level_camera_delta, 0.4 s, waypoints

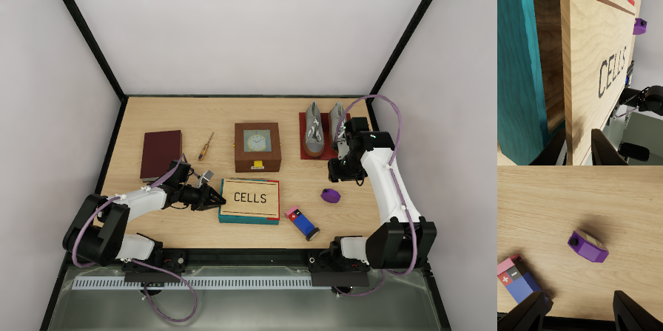R 299 775 410, -2 99 14, 100 0 10, 49. L -90 876 362, 86 50 -1, 50 -86 0, 19. Camera 961, 1 86 50, 100 -1 0

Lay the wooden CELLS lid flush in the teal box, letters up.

R500500500500500500501 L478495503501500502501
